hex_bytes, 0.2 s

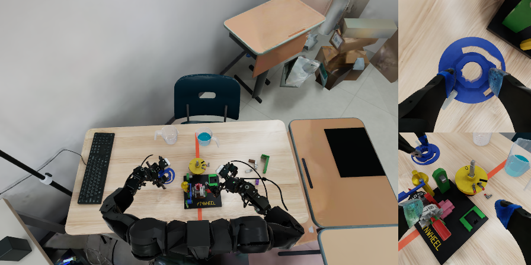R 48 1062 382, -66 53 53, 63 0 78, 91. L -188 1158 419, 42 85 30, 59 -1 -81, 40. Camera 1242, -1 87 50, 100 2 0

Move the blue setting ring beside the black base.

80080080080080080001273F7D58678518057AAB6D
